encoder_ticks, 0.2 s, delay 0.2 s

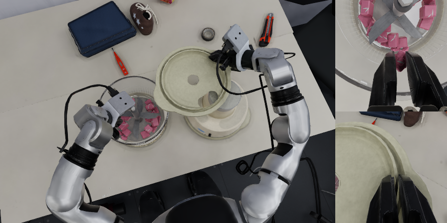R joints -86 -64 43 37 57 53 49, 409 -195 207, 60 55 -59, 59 -80 -15, 7. L joints -110 61 -82 7 -43 68 -63, 322 125 149, 13 -20 -97, -90 -44 -3, 12. Camera 138 30 831, 24 -7 -97, -30 -95 0
1068,1315,2534,2465,2691,2649,2600,7,792,2744,1115,2125,1559,2822,1334,12

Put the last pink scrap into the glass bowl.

1068,1315,2534,2465,2691,2649,2600,0,861,2749,1134,2096,1546,2815,1402,11
